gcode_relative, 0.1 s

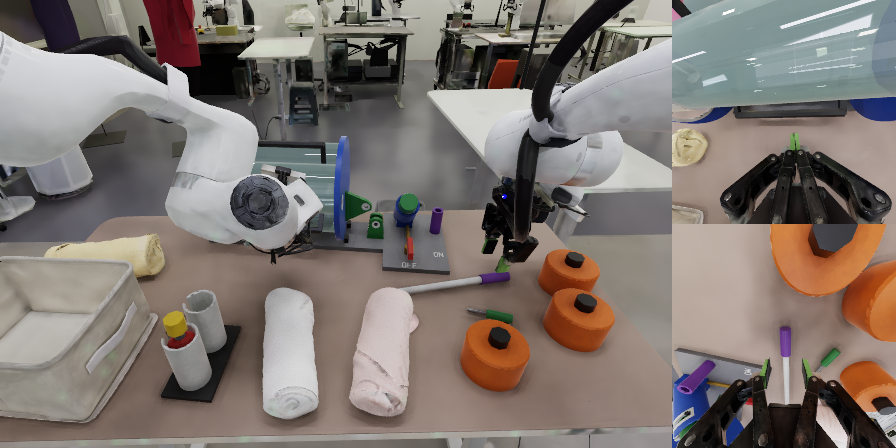R 499 -357 67, -2 12 -99, -99 -17 0, 55. L 544 86 92, 72 8 -69, -1 -99 -12, 0. Camera -94 -39 568, 82 1 -57, 0 -100 -2

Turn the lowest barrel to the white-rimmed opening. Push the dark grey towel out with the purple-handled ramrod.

T1 G91 G1 X0.0 Y0.0 Z0.0 A0.0 B0.0 C0.0 S55.3
T2 G91 G1 X0.5 Y0.4 Z0.0
